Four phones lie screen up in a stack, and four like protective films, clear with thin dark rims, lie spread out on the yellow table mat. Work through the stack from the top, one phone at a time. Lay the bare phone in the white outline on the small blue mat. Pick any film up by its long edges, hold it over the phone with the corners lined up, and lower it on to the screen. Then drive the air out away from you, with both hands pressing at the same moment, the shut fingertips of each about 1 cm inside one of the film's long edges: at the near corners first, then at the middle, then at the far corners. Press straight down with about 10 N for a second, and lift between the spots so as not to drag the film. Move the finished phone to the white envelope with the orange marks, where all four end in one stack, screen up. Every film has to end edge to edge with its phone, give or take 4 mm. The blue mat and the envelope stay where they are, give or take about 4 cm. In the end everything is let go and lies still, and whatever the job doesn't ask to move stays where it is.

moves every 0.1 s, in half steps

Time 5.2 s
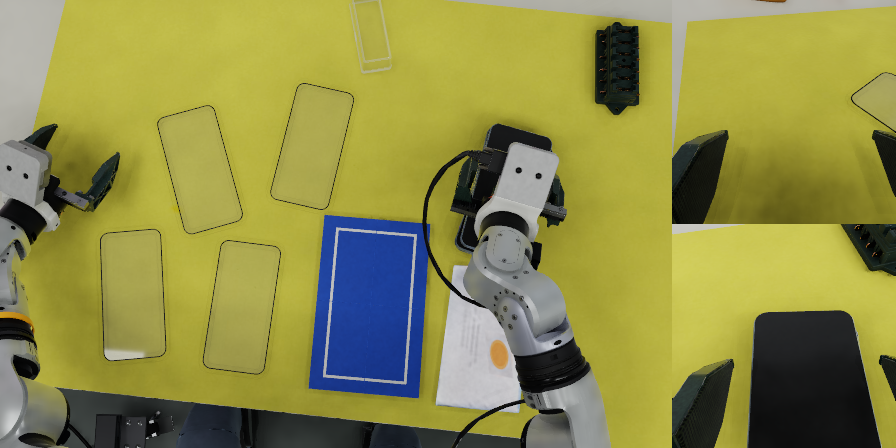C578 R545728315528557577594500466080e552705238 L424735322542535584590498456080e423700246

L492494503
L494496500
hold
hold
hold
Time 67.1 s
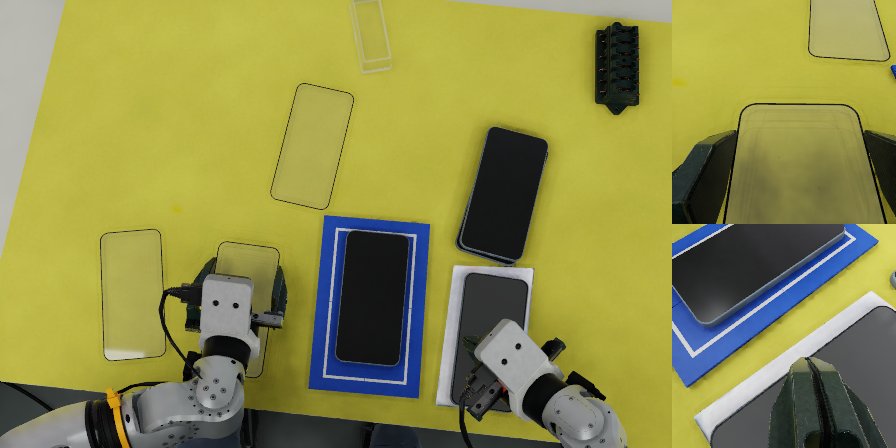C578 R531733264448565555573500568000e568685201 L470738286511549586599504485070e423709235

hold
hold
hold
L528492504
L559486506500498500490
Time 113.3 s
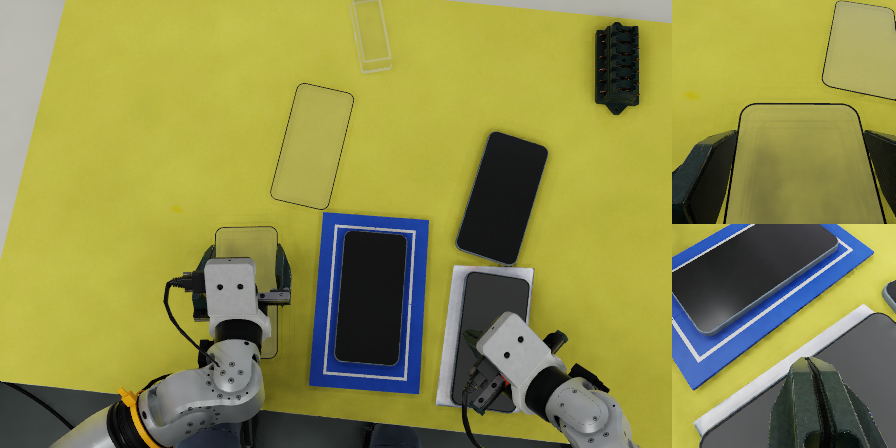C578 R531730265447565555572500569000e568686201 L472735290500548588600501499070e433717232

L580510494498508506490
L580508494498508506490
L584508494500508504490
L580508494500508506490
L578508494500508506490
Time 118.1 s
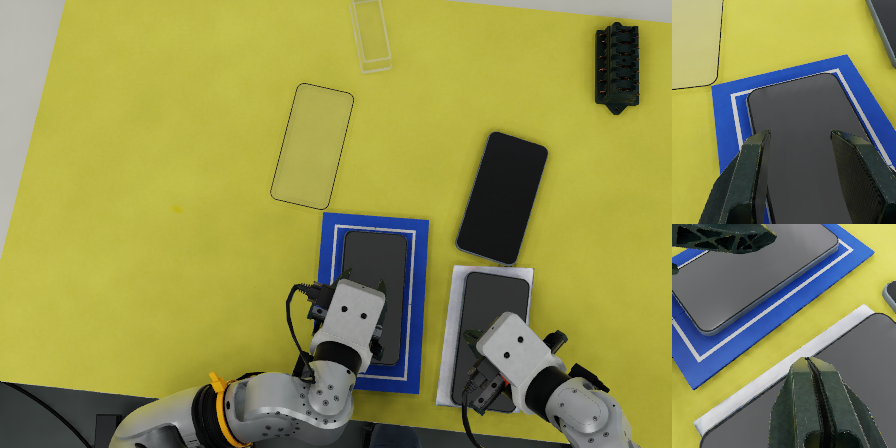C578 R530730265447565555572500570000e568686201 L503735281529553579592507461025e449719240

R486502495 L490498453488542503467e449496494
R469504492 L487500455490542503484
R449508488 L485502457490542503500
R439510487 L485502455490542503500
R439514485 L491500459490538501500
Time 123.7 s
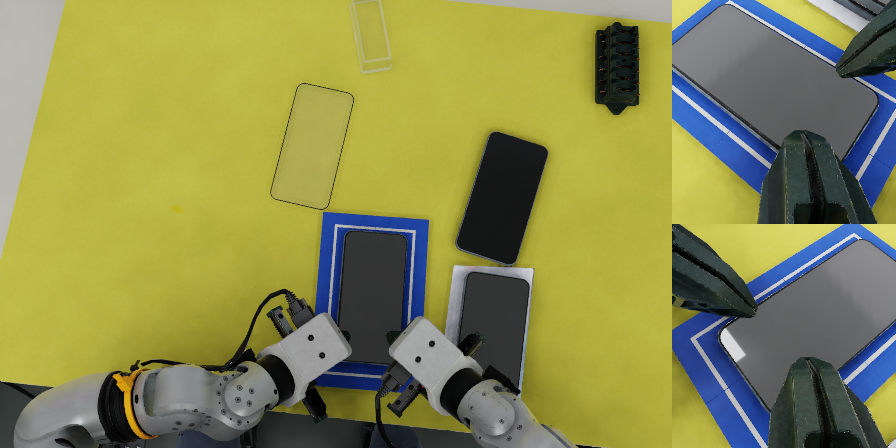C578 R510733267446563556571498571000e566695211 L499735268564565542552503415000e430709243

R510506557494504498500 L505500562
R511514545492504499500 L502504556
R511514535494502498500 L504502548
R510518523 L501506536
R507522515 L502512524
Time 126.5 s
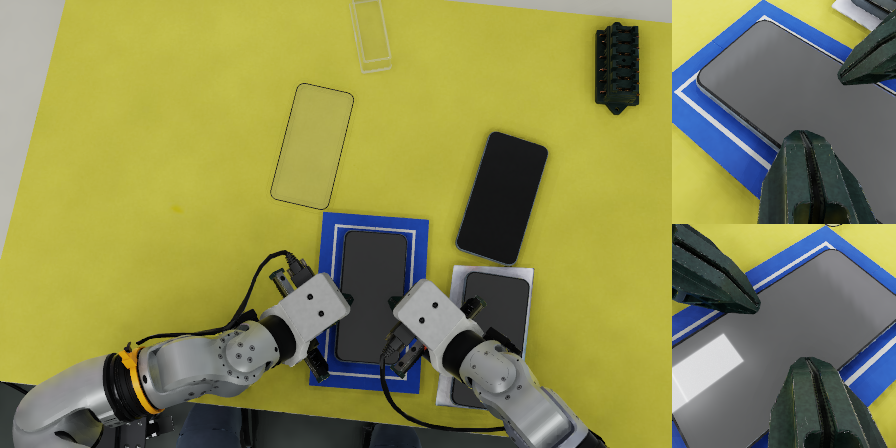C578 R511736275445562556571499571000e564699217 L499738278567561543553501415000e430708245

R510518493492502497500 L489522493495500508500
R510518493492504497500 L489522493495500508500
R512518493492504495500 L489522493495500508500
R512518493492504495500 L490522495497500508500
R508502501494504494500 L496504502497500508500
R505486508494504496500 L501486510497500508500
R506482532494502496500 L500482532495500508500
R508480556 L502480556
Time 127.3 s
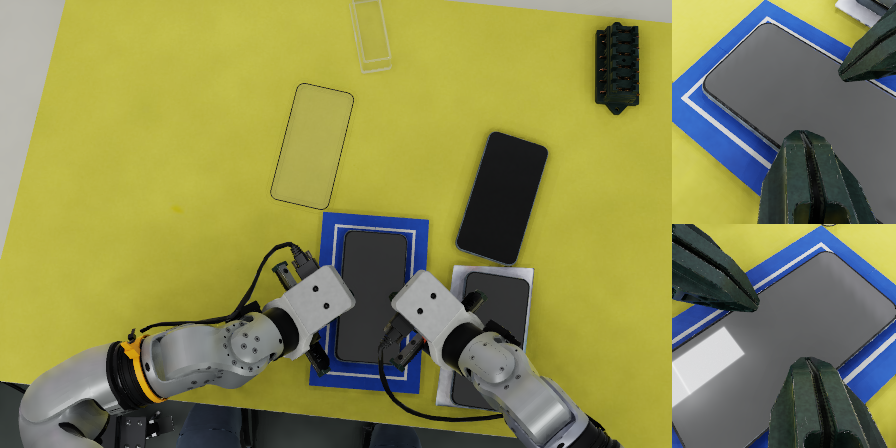C578 R511734278446564555571499571000e564699221 L500737280564565541552502415000e432706248

R511490569 L503488570
R511506559 L503498566
R514510551 L501500562
R513506543 L502500552
R512510531 L501506536
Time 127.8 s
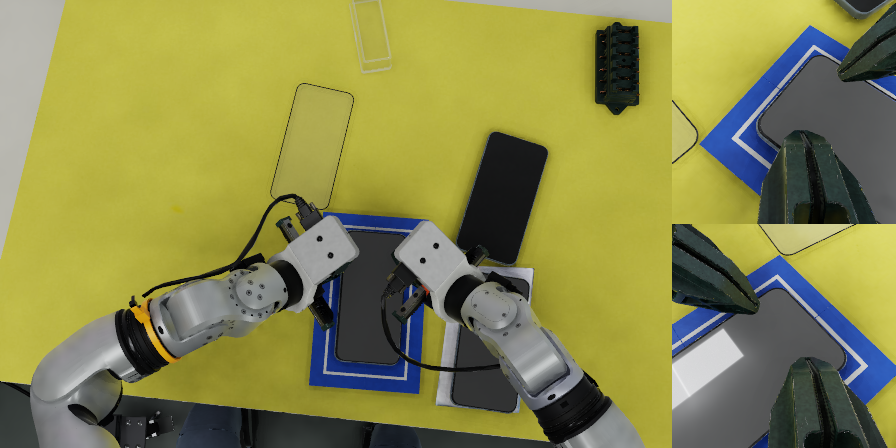C578 R512735288446566553571501571000e561700229 L500737291564566539552500415000e435703253

R506514524 L500512524
R505508516 L501506518
R505504510 L499506510
R506510502 L494510502
R508512499 L494514498
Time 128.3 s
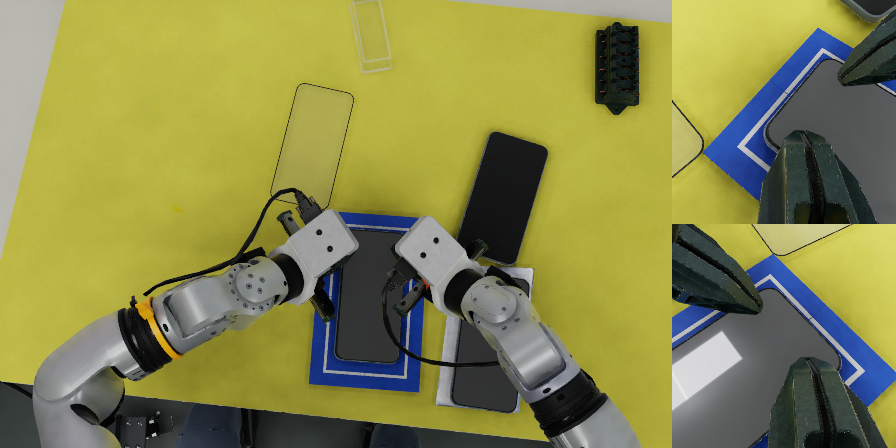C578 R512736290445564554570501571000e560701230 L501738293565564540552500415000e435704253

R510516497 L492518497
R512520495 L490524495
R512522493 L489524493
R512520493496504496500 L490522495498500506500
R512520495494504496500 L489522493497500508500
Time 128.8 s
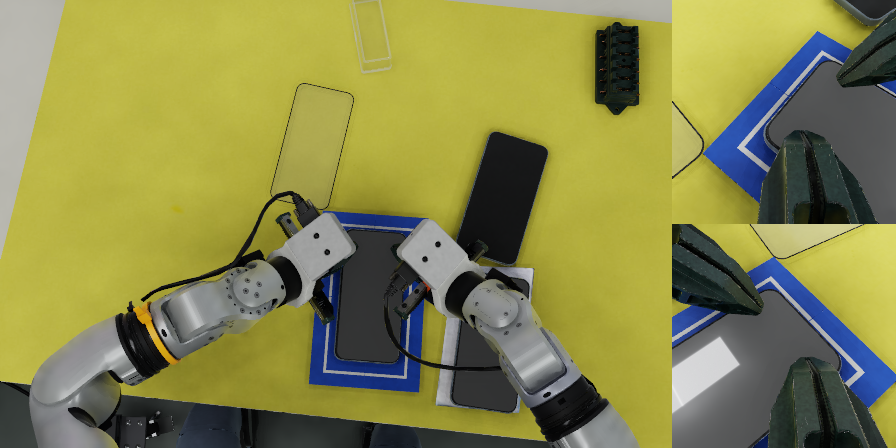C578 R512736290444562555570500571000e560701229 L501738293567562542553501415000e435704252

R512520495494504496500 L490522495497500508500
R512520495492504495500 L490522495497500508500
R510520493492504495500 L490522495497500508500
R510520493492504495500 L490522495495498508500
R512520495492504497500 L490522495495498508500
R512520495492504497500 L490522495495498508500
R510520495492504497500 L490522495497498508500
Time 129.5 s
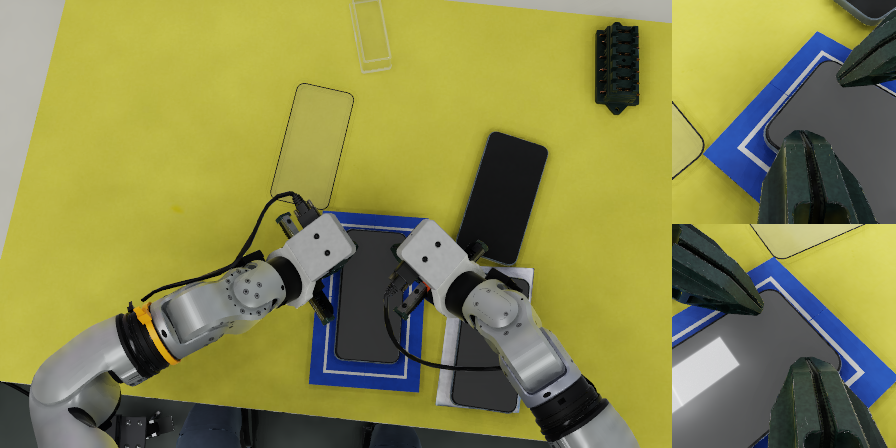C578 R512736290444562555570500571000e560701229 L501738293567562542552502415000e435704252

R510518493494504496500 L490522495497500508500
R510518493494504496500 L490522495494500506500
R510520493494504496500 L490522495494500506500
R512520495492504495500 L490522495495498508500
R512520495492504495500 L490522495495498508500
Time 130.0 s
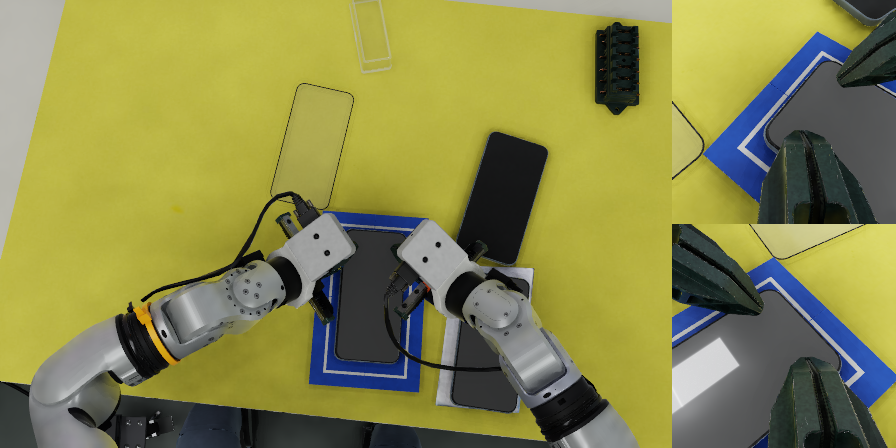C578 R512736290444561556570500571000e560701229 L501738293567561542552502415000e435704252

R512520495492504495500 L490522495495498508500
R508502501492504497500 L494504500495500508500
R505486508492504497500 L499486508495500508500
R500486504496520498500 L486486529498486504500
R498486500504534500500 L474486548504474498500
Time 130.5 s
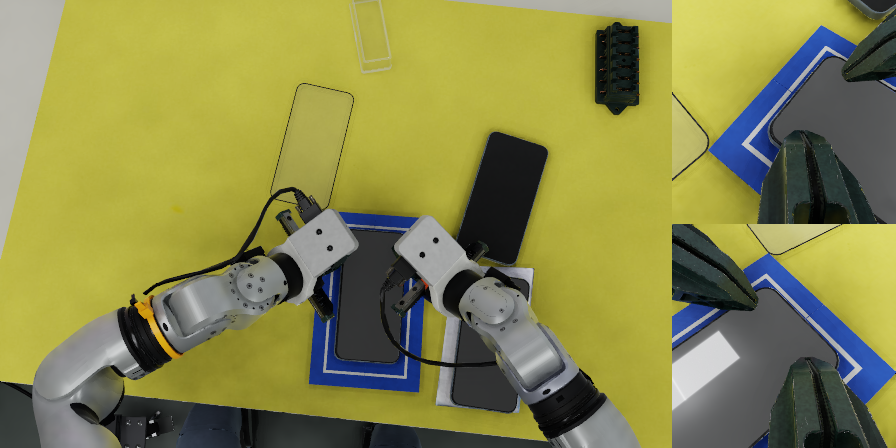C578 R512736290449565557575500567000e560702229 L499738294563565542555502416000e436703254

R492484497510542503500 L467484567510464493500
R492482497510542505500 L465482573512462493500
R492482499512542505540 L466482577512462493500
R494484498512542505540 L468484577512462493500
R494488498512542503540 L474486580512462493540
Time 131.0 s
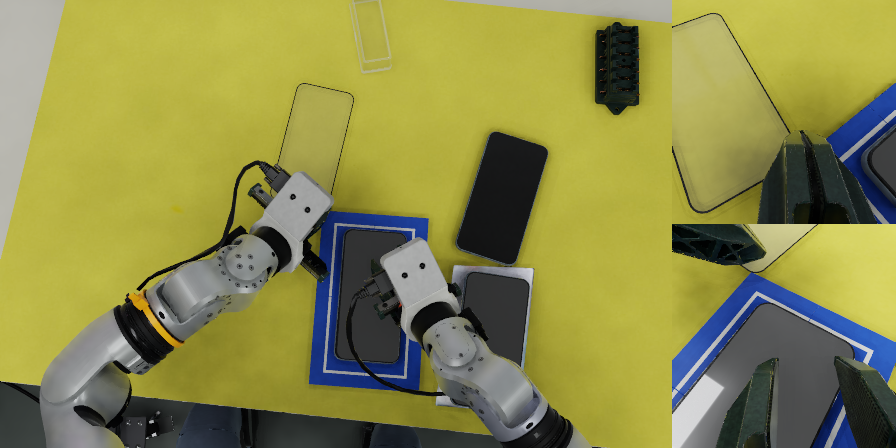C578 R509735289468559574592499540037e554711224 L493738306552561560574503433005e438705253

R496490496512544503540 L478488582514460493540
R496492494512544503536 L482490586514460495540
R493494492510542501521 L485490587514460495540
R494494494512538501507 L488492583514462497536
R494496494510534501500 L488494573512466497520
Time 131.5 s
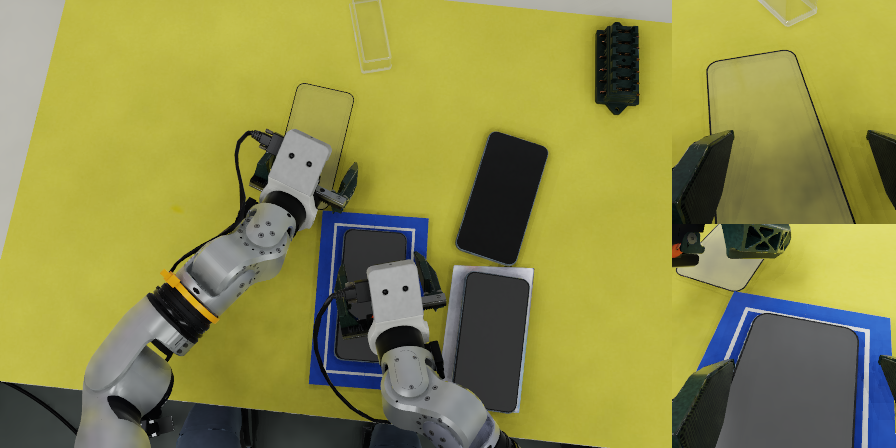C578 R507735287492554584600500509079e544719219 L492738321536555575590502456076e447706256

R494498494508528501500 L489494561510474499506
R494496498506516500500 L487492541508482499500
R494498496504512500500 L491490535508486501500
R494502496504512500500 L498488530508488499500
R492502497504512502500 L498488532508488501500
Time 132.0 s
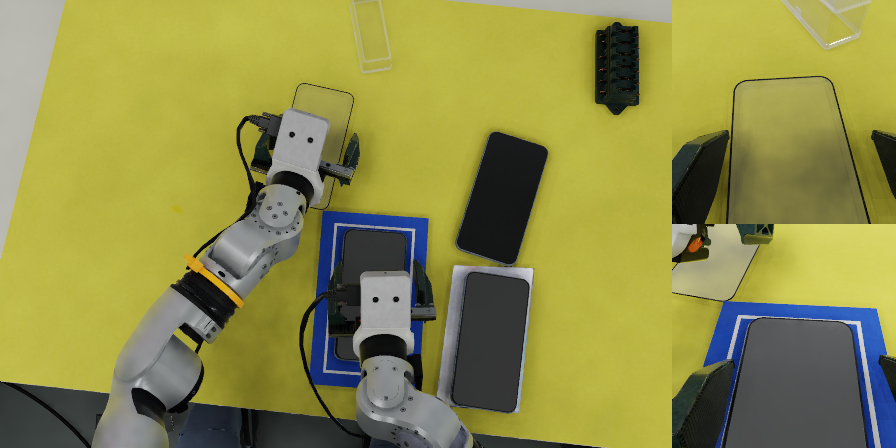C578 R507734287504550586600500496080e538722217 L491740328526553581595502468079e454704258

R494502496504510500500 L498488530508490501500
R492500497502510500500 L498488528508492501500
R492500497502510502500 L500488526508492499500
R492502495502510502500 L498488524508492501500
R494502496502506500500 L500486520508494501500
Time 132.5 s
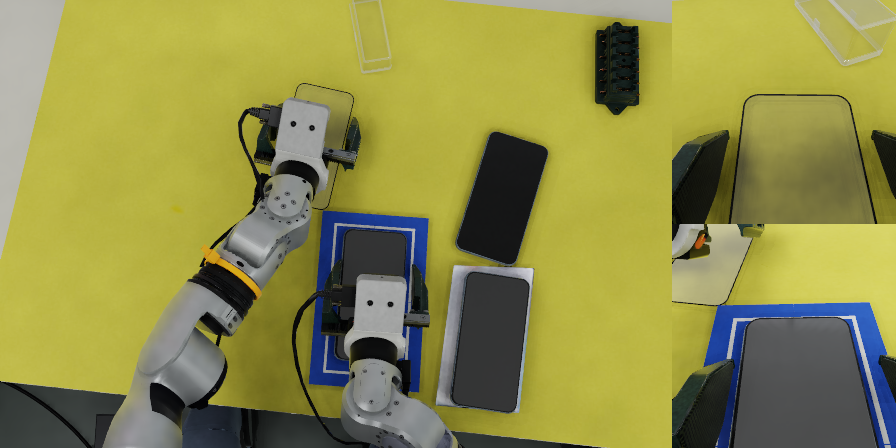C578 R507734287511549587599501487080e535723216 L491740332520551584597502476079e460702259

R492500497 L501486514506498502500
R492500499 L503484512506500502500
R492498499 L505482510506502504500
R492498499 L507482508506502504500
R494498498 L507482508506504504500
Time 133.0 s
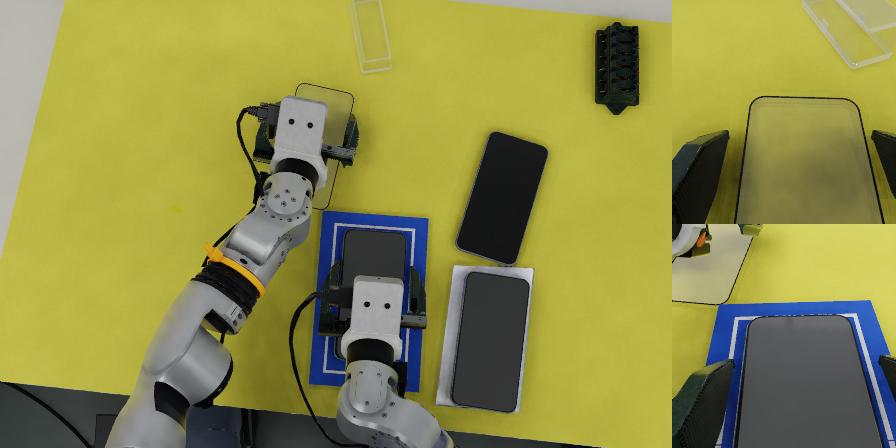C578 R506735287511548587599500487080e534723216 L490740333519551584597502477079e461701259

R496498500 L507482508506504504500
L504486506504502502500
L502492504
L502496502
hold
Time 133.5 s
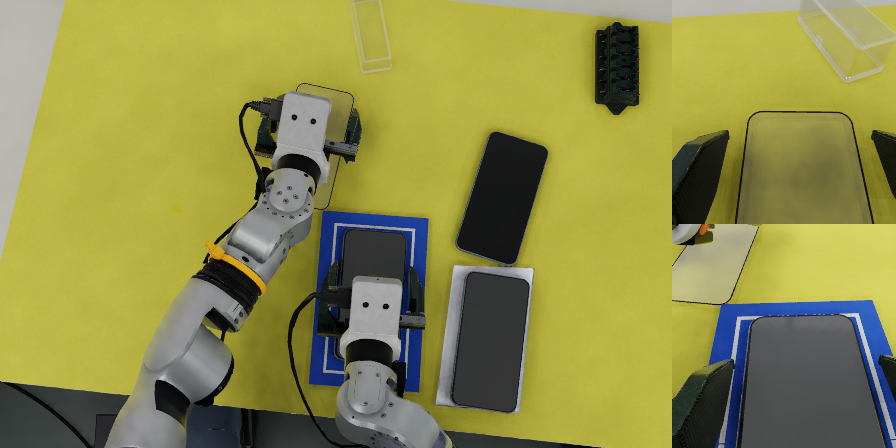C578 R506735286511548587599501487080e534723216 L491738334519549585597503476079e461700259

hold
hold
R500506500
R500512502
R500512502
R502516500
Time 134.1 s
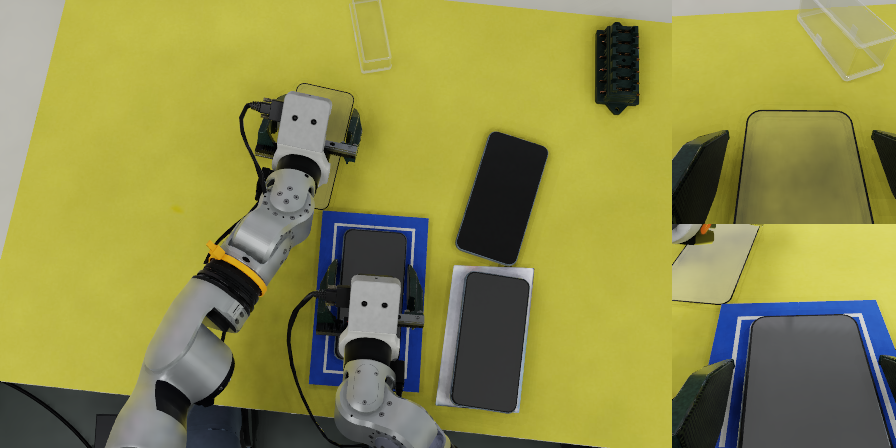C578 R505735287511548587599501487080e534723216 L491738334519549585597503476079e462700259

R504518498
R504520498
R502520498
R502514498
R502510498
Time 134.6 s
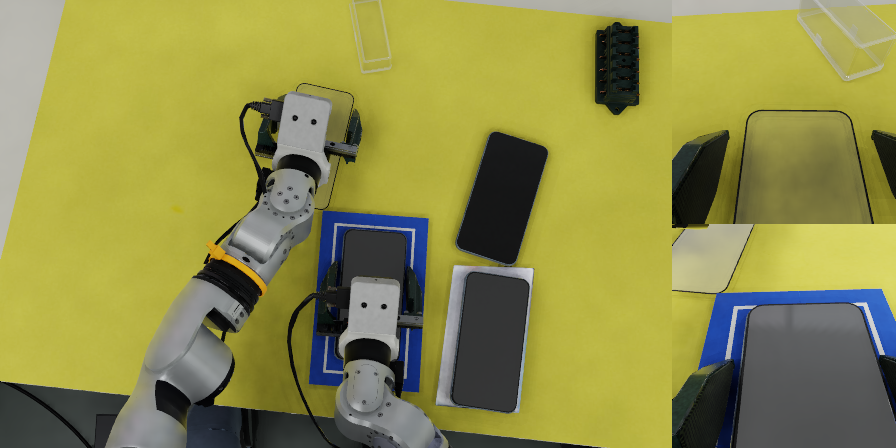C578 R505738287511548587599501487080e534723215 L491738334519549585597503476079e462700259

R502506498
R504506498
R504506498500502500481
R504506498500502500481
R502504498500500500488
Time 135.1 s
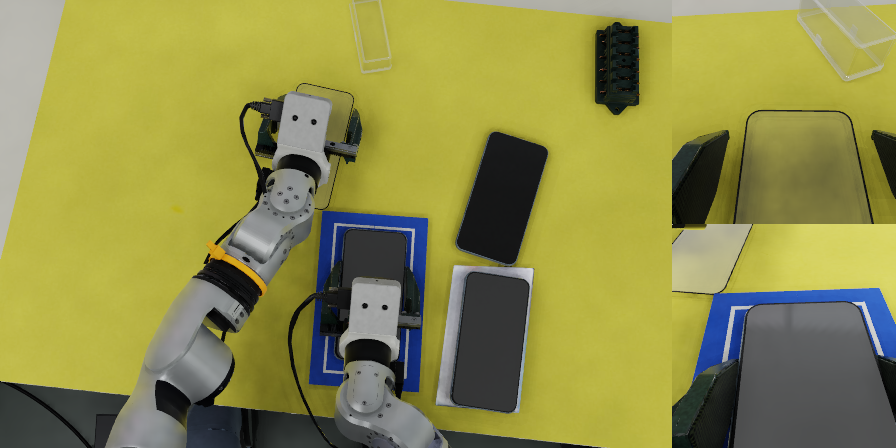C578 R506738287512547587599501486074e535723215 L491738334519549585597503476079e462700259

R500506498498500500488
R500504498498500500488
R500498498
R500492498
R500486498
R500480500
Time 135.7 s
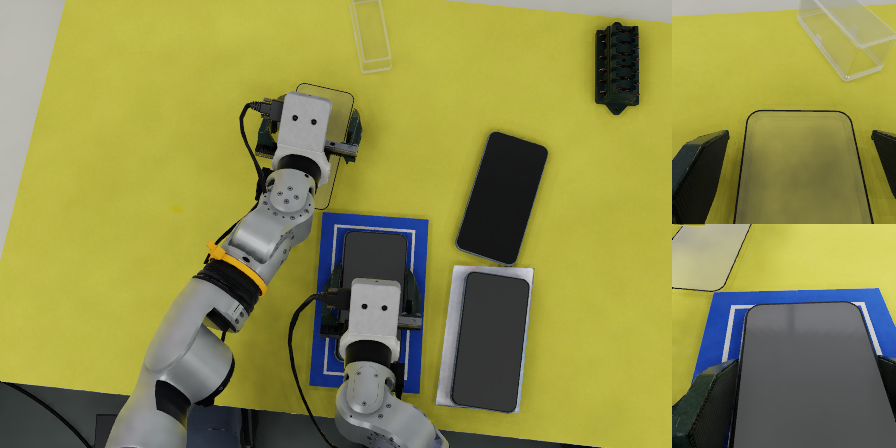C578 R506738286512549587599499487074e534723215 L491738334519549585597503476079e462700259

R500476502
R498476504
R498478506504500504490
R499482508506500504490
R499482508506500504490
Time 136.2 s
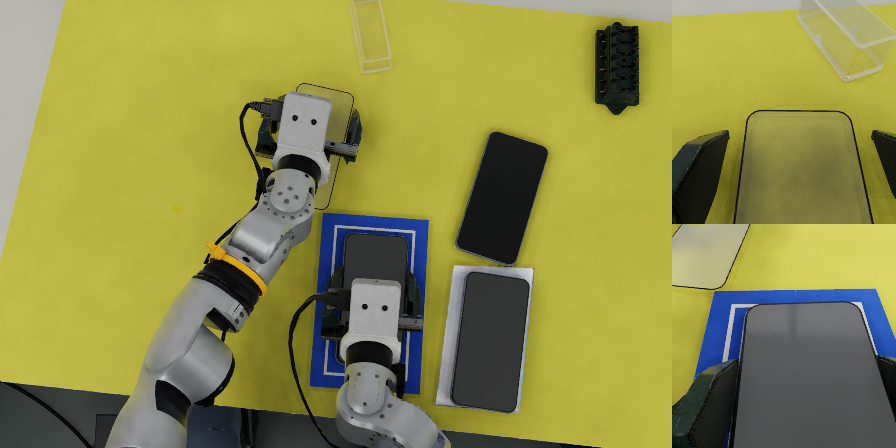C578 R506737286512550586599499487074e534723215 L491738334519549585597503476079e462700259

R499482508506500504490
R497484508504500504490
R498488506
R500492504
R500496500
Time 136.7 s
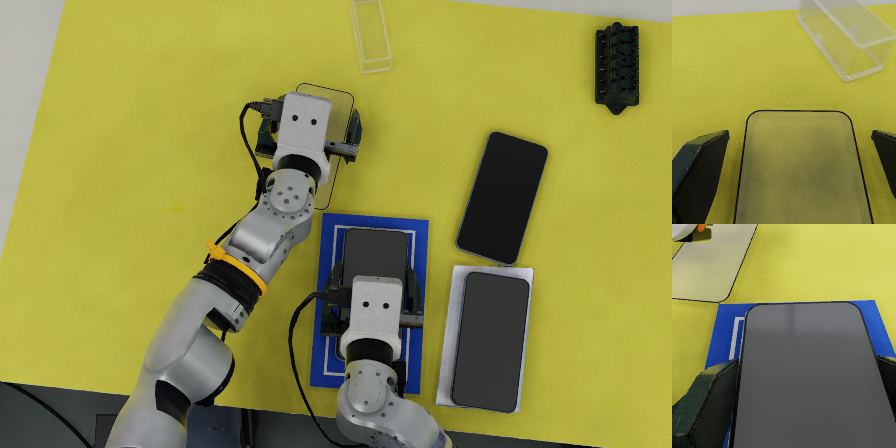C578 R506735287511548587599500487074e534723216 L491738334519549585597503476079e462700259

hold
hold
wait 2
R516482495502502500490
R533466487
R556468478502504500490
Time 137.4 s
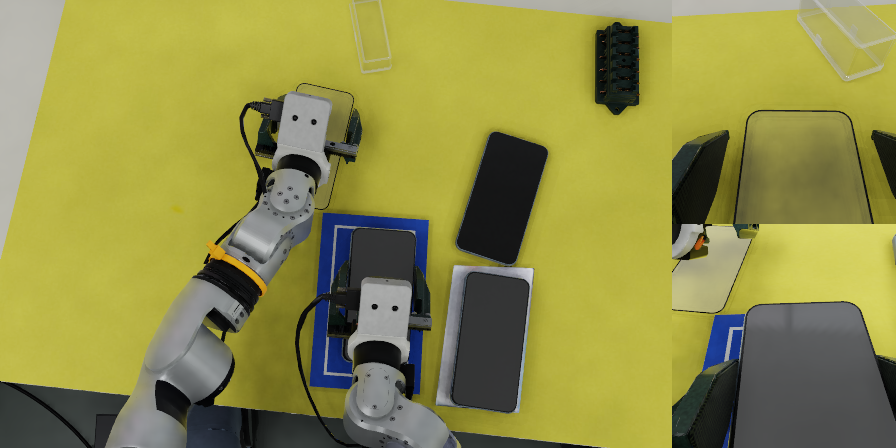C578 R509731286512547587599501486074e536723215 L491738334519549585597503476079e462700259

R572482470498506500490
R560490475
R558492477500504502490
R566498475
R566498475502506502490
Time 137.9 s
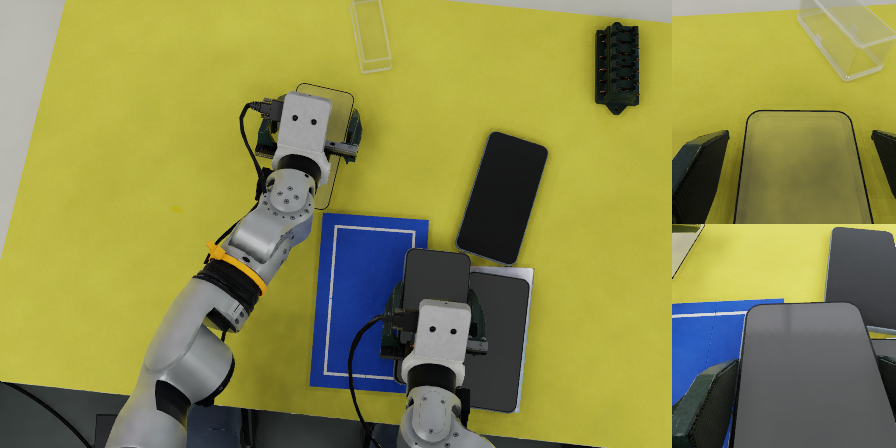C578 R524731279515549586599499483074e546718206 L491738334519549585597503476079e462700259

R561494479504506504490
R557492484504506504490e541460459
R557496484e539458463
R537494491
R534496493
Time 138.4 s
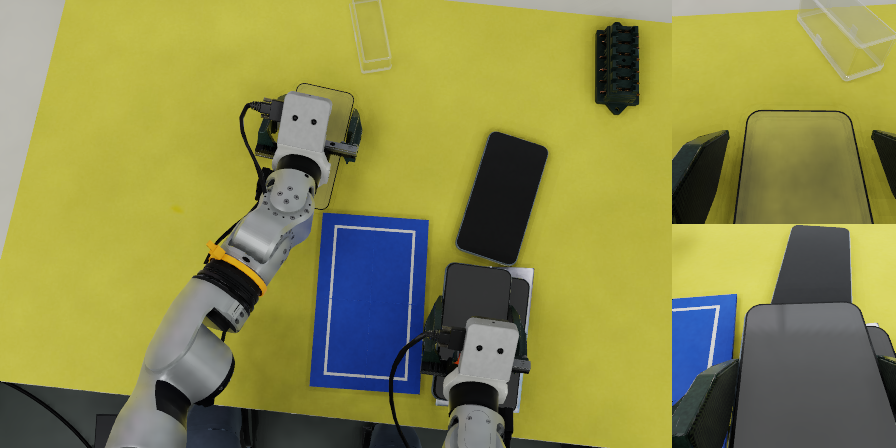C578 R534730276516548586598502481074e553711197 L491738334519549585597503476079e462700259

R534498493
R533502491502504498490
R531502492
R526500494e513480491
R522504496502504496490e512484495
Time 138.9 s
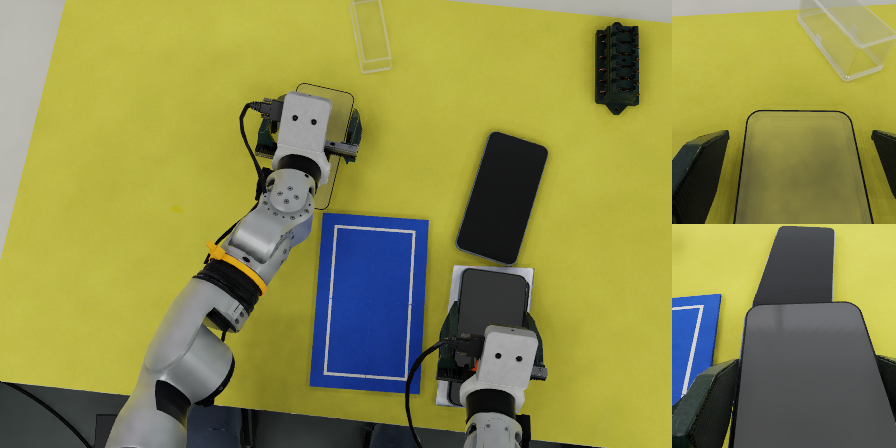C578 R538730274516547587598502481074e554708194 L491738334519549585597503476079e462700259

R514512499
R510522495
R512518497
R512512497
R510508497
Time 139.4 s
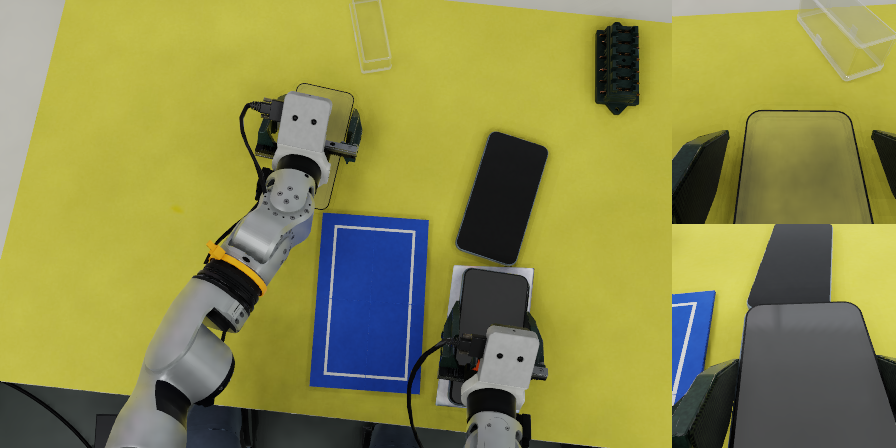C578 R538732274516547587598503480074e555708194 L491738334519549585597503476079e462700259

R510504497
R510504497
R510504497
R510504497
R508502497
R506500498
hold
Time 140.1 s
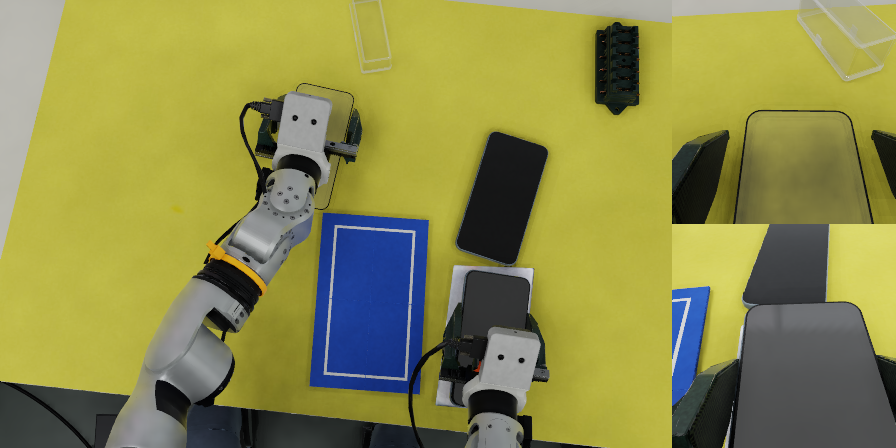C578 R539733274517548586598502479074e555707193 L491738334519549585597503476079e462700259

hold
hold
hold
hold
R500500500498500500514
R500500500500500500508
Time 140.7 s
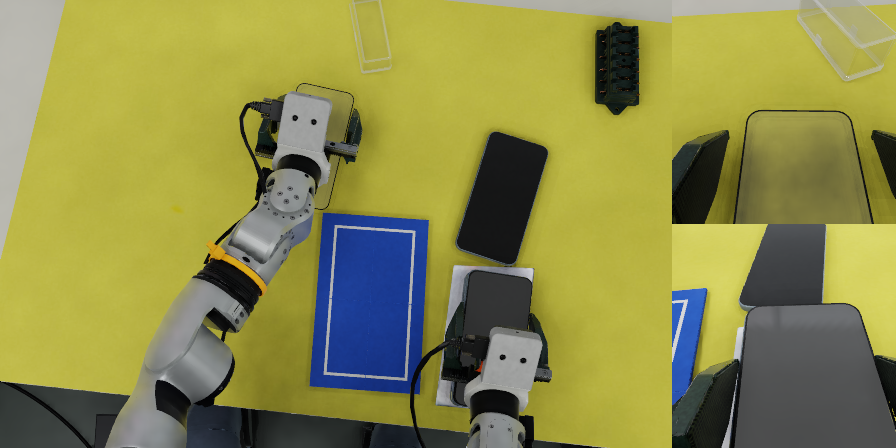C578 R540732274518547586598502479077e555707193 L491738334519549585597503476079e462700259

R498502500498500500506
R496504498
R496504498
R496504498
R496496498
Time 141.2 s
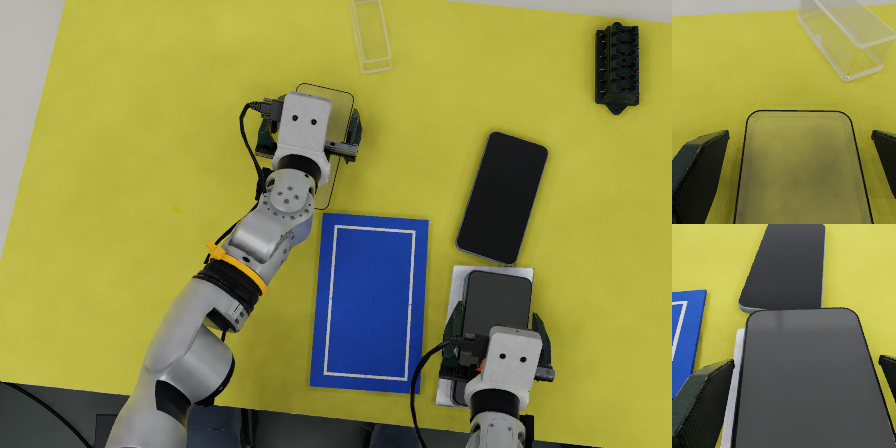C578 R539732274518547586598501479080e555707194 L491738334519549585597503476079e462700259

R496488500
R496480500
R502476502
R502484500
R502492502
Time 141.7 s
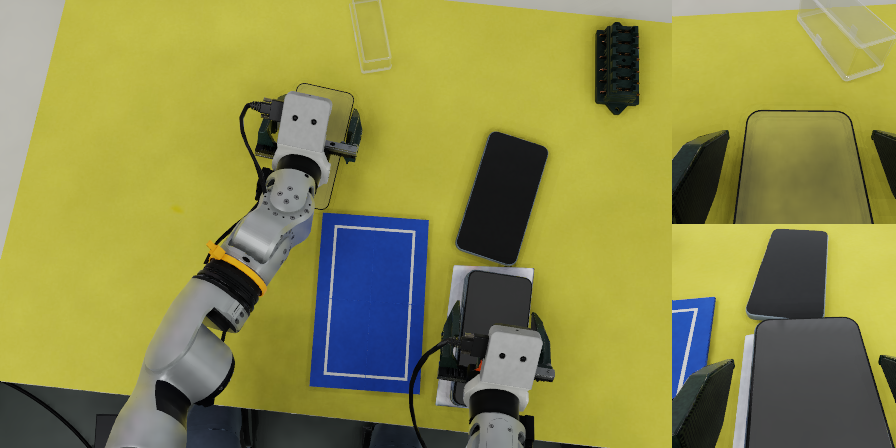C578 R539729274517548586598502479080e556707194 L491738334519549585597503476079e462700259

R502496502
R504496502
R504498500
R504498500
hold
